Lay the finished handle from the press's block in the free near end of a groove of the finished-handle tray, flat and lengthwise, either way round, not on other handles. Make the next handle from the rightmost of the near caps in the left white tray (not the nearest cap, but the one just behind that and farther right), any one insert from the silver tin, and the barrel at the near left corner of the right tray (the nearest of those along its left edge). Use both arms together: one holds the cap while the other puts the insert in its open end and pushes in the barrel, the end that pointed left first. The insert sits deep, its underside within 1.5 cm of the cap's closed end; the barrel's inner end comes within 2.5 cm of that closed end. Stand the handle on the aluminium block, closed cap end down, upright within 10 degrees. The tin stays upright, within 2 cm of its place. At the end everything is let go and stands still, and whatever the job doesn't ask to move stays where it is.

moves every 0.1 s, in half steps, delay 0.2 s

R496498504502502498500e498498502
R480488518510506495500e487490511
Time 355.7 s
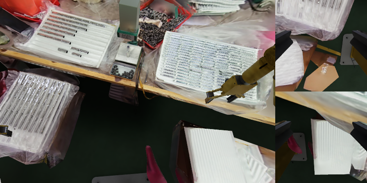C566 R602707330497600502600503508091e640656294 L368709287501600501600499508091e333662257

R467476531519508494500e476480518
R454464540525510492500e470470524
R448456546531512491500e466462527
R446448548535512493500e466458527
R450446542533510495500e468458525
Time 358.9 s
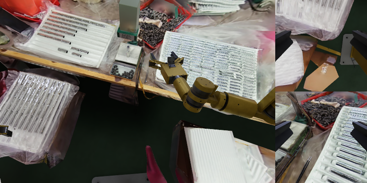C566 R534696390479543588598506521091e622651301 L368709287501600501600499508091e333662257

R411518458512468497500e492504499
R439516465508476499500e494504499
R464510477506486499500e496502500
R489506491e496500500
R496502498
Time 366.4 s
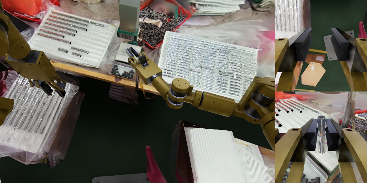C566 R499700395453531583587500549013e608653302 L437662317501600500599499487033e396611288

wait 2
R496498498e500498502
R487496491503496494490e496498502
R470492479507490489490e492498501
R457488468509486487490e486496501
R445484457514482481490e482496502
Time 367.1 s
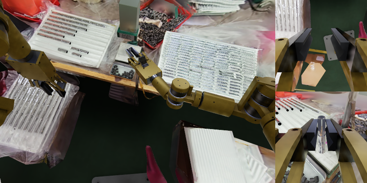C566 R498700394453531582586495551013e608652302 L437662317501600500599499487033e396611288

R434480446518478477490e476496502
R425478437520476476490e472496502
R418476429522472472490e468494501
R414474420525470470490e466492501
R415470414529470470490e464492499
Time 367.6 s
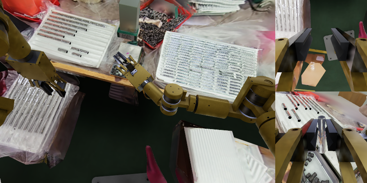C566 R483696381444530577571469563013e602651302 L437662317501600500599499487033e396611288

R413468408531468470490e462492499
R416470403533468469490e460490497
R418468399537468469490e460490497
R421468393537466471490e460490497
R427470393536466473490e464488495
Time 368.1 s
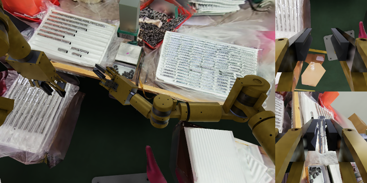C566 R459688355430528566531429563013e592649302 L437662317501600500599499487033e396611288

R433470394538468473490e462488495
R442472399538470475490e462488493
R446474399536470477490e466488493
R454476408534474481490e468490493
R459478414534476483490e470490493
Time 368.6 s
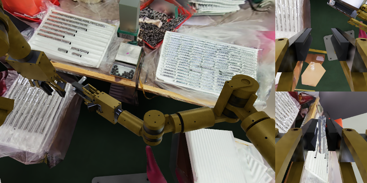C566 R444681331421526555497408539013e583646301 L437662317501600500599499487033e396611288

R467482421529478484490e474490494
R474484434525482488490e478492494
R480488446521486492490e482494494
R485494461515490493490e488496497
R492496477508494497490e494496497
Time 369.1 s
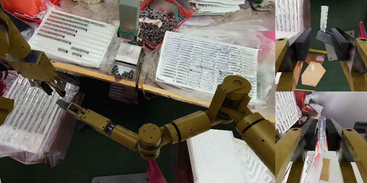C566 R435677312415525546477403510013e577644299 L437662317501600500599499487033e396611288

R497496490e498498500
hold
hold
hold
hold
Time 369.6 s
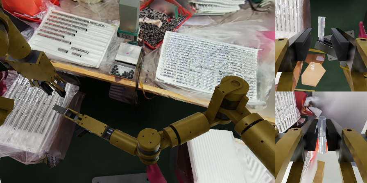C566 R434676308413524544475403503013e575643299 L437662317501600500599499487033e396612288

L501530506e498520502
L501584514e485562507
L499598510e481572506
L496554500e490538501
L496516498
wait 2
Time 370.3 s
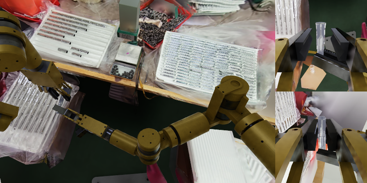C566 R434676308413524544475403503013e575643299 L438676319501600500599499486033e393621289

hold
L500500500500500500490
L498500500500500500490
L498500500500500500480
L500500500500500500483
L500500500500500500486
L500500500500500500488
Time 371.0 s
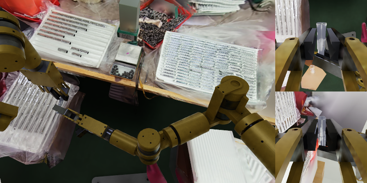C566 R434676308413524544475403503013e575643299 L437676319501600500599499486016e393621289

L500500500500500500493
R500500500500500500528 L500500500500500500493
R500500500500500500528 L500500500500500500493
R500500500500500500523
R500500500500500500506
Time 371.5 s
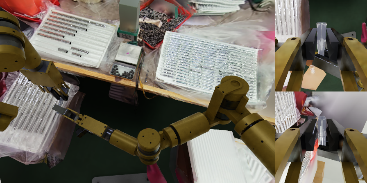C566 R434676308413524544475403503025e575643299 L437676319501600500599499486015e393621289

hold
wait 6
R510496495e508494505
R538488481e521490512
R559484473e533490517
R550488478e529492513
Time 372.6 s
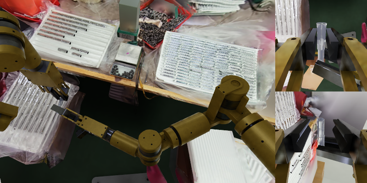C566 R435675306413524543475403503039e576643299 L437676319501600500599499486015e393621289

R523494492e515496507
R504498498
hold
hold
hold
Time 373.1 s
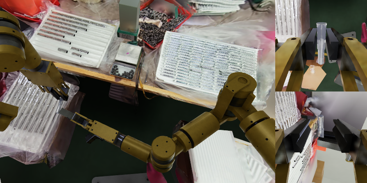C566 R443673302413524543475403503039e580642301 L437676319501600500599499486015e392622289

L496510502e496508500
L487534507496502496490e480530500
L473568510491504489490e458562500
L455600512489504483490e436592493
L433628510490502481490e417618481
L407648504489498483490e405628464
L378662494493496487490e393632441
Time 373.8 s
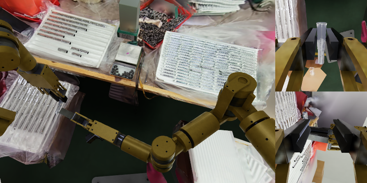C566 R443673302413524543475403503039e580642301 L431691322510599495598489483015e383636287

L351666481497494492490e384626420
L322662467498492498490e380612399
L299648451501492506490e381590388
L287626438503494512490e388566380
L285600430502498518490e398544381
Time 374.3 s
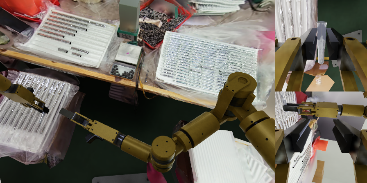C566 R443673302413524543475403503039e580642301 L395731320519598495597481484015e355666269

L299572431502500520490e413522392
L329546437504502520490e428508408
L372526449503502516490e448500429
L421512465499500510490e469498459
L469504485e489498485
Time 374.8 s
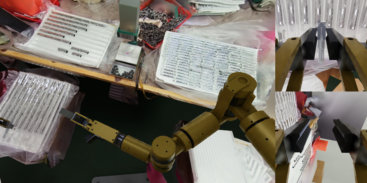C566 R443673302413524543475403503039e580642301 L346751306504600500598496483015e333675244

L494500497
hold
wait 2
R501502506496502500500e502496502
R506512523486506501500e508498503
R512520545474514504500e516500505
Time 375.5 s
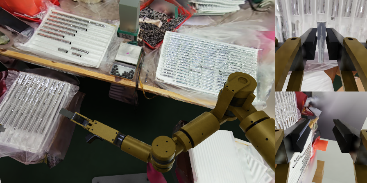C566 R443673302413524543475403504039e580642301 L339752303501600500599499483015e330675240

R522530566461522509500e522502506
R529536579451526512500e529504509
R538540596443532513500e535504509
R543538604436540519500e535504509
R549536605432544524500e538504507
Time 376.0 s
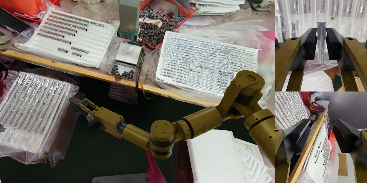C566 R448681317419534548486410541039e585642303 L339752303501600500599499483015e330675240

R553532603432546526500e542504508
R557526605431548530500e544504508
R560518601431550534500e546504506
R560510595435548535500e544502506
R555502589441546537500e542500504
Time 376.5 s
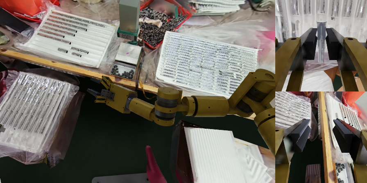C566 R461689342429549552532457584039e595642304 L339752303501600500599499483015e330675240

R553498585447544536500e538500503
R548496572455538530500e532500501
R541490562462532527500e528500500
R530492543474522520500e520500500
R520496526487512511500e512500499
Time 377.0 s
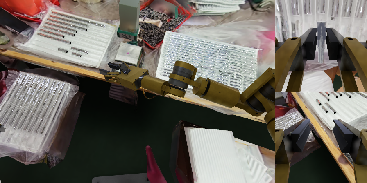C566 R474689363433553552569517571039e604643305 L339752303501600500599499483015e330675240

R509498511494504503500e504500500
hold
hold
hold
hold
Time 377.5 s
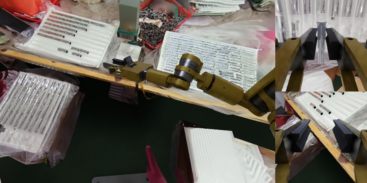C566 R477688367433553552572529563039e607643305 L339752303501600500599499483015e330675240

L501522506e504506498
L501562516e514514501
L501568514e516514501
L502536502e508508501
L500508498
hold
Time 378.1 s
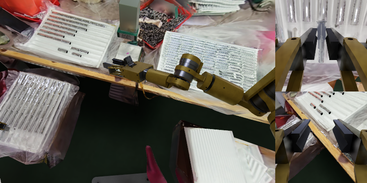C566 R477688367433553552572529562039e607643305 L339761306501600500599499484015e332677240

hold
hold
L500500500500502500514
L500500500500502500513
L500500500500500500511
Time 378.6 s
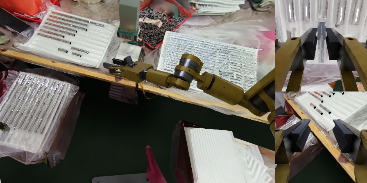C566 R477688367433553552572529563039e607643305 L339762306501600500599499483016e332677240

hold
hold
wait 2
L500488500
L500476500
L500484500
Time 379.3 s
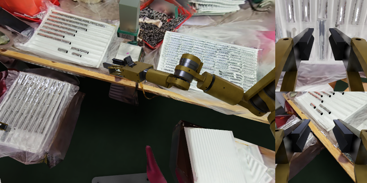C566 R477688367433553552572529562039e607643305 L339762306501600500599499483026e332677240

L500482502502500500534
L500476502500500500534
L500472502500500500523
L500470504502500500506
L500470502
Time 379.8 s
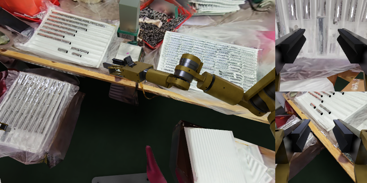C566 R477688367433553552572529563039e607643305 L339757305500600499598499482057e331676241

L500476502
L500488504
hold
hold
hold
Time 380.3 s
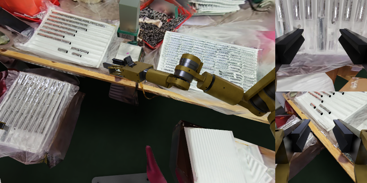C566 R477688367433553552572529563039e607643305 L339751306500600500598500482059e331674242

hold
L518502526504498498500e511504511
L566500594518498498500e541512538
L633484678537500493500e578518569
L697450735549504490500e610514594
L745402758557506487500e634498606
L663424656537506491500e585494563
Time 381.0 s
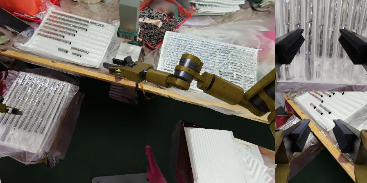C566 R477688367433553552572529562039e607643305 L357748332503598519599500484059e341676251

L667400637537510489500e586484555
L714346673551510488500e611470568
L652390601531510493500e576476547
L625406565525510492500e560478531
L601412561523506494500e550480524
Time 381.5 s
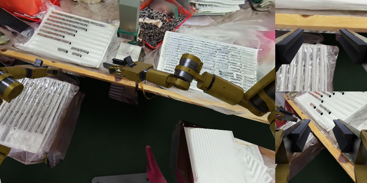C566 R477688367433553552572529562039e607643305 L407720378514581556598498478059e366673269

L560452525510506497500e529488514
L516488505
hold
hold
hold
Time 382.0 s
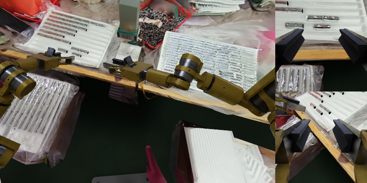C566 R477688367433553552572529562039e607643305 L422707387519574565597498474059e376669274

L507504509e506500501
L527514532504502498500e522494506
L551524557508504497500e537488511
L559534567508504499500e549482514
L555530565510504501500e553478517
L544524552508502501500e545480512
L525516532504502502500e531486509
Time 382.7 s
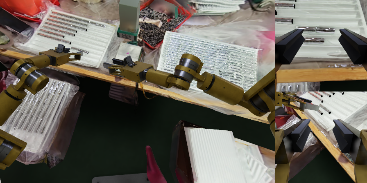C566 R477688367433553552572529562039e607643305 L432713400522569569596497472059e382667276

L513504511e514494503
L506500503
hold
hold
hold
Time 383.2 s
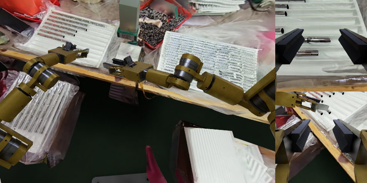C566 R477688367433553552572529562039e607643305 L436716406522567570596499471059e389664278

L512508503e504498500
L533528509500502500500e515484507
L539540513e523476510
L521528514e521480508
L503510508e510492503
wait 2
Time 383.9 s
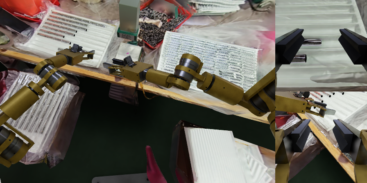C566 R477688367433553552572529562039e607643305 L443722408523567570595500470059e392660279

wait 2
L502512500
L500524500
L510516495
L523506492
L529506488
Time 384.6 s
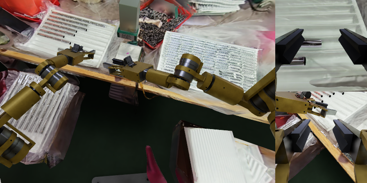C566 R477688367433553552572529562039e607643305 L444723409523567571595500469060e394660279

L529506488
L525502492
L514490495
L504478496
L500470500
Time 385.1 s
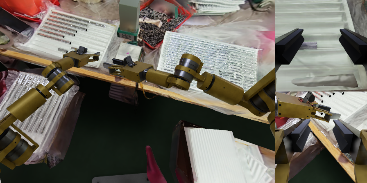C566 R477688367433553552572529562039e607643305 L450724407523567570595500469060e397660279

L492480501
L486490499
L484496497
L486498497
L488498499
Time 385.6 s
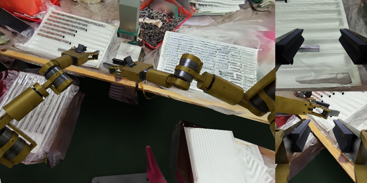C566 R477688367433553552572529562039e607643305 L449719406523567570595500469060e395660279

L488498499
L490498497
L490498497
L492498499
L492500499
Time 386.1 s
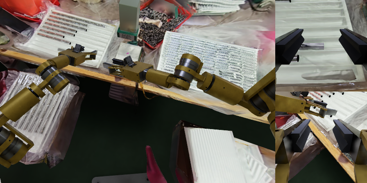C566 R477688367433553552572529562039e607643305 L447718405523567570595500469060e392661279

L492500499
L492500497
L494500497
L494500499
L494498499
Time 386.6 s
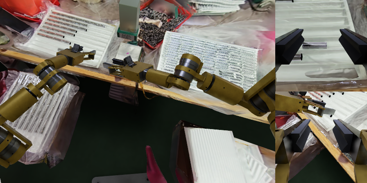C566 R477688367433553552572529562039e607643305 L445718405523567570595500469060e390661279

L494498499
L494500499
L494500497
L494500497
L494500499
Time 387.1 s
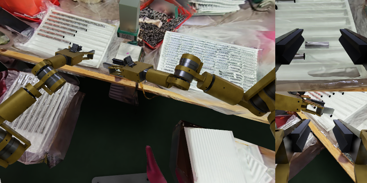C566 R477688367433553552572529562039e607643305 L444717405523567571595500469060e389662279

L494500499
L496500500
hold
hold
hold
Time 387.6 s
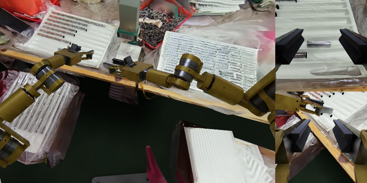C566 R477688367433553552572529562039e607643305 L443717405523567571595500470060e388662279

hold
L500506504e500502498
L503516510e512498501
L505518512e514498501
L503508506e506500501
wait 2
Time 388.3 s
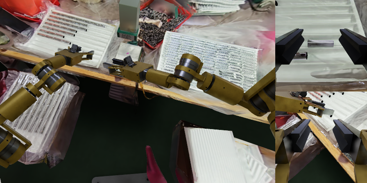C566 R477688367433553552572529562039e607643305 L442720406522567570595499470060e390662279

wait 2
L500512500e498508496
L500532500e503514492
L498538498e505514490
L498524496e501510494
L500508498
